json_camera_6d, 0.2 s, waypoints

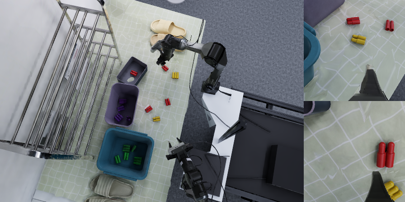R 83 -245 1323, 1 31 95, 71 -68 21, 43. L 115 213 1114, -32 -57 75, 90 -42 6, 43. Camera 1309, 0 -26 -97
{"right": {"position": [0.083, -0.245, 1.323], "rotation": [-0.709, -0.668, 0.226, 0.705, -0.678, 0.209], "gripper": 0.043}, "left": {"position": [0.115, 0.213, 1.114], "rotation": [-0.281, -0.702, -0.654, 0.905, -0.421, 0.063], "gripper": 0.043}}

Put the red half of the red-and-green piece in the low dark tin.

{"right": {"position": [0.083, -0.245, 1.325], "rotation": [-0.709, -0.666, 0.232, 0.705, -0.680, 0.202], "gripper": 0.044}, "left": {"position": [0.115, 0.213, 1.114], "rotation": [-0.281, -0.702, -0.655, 0.905, -0.421, 0.063], "gripper": 0.043}}
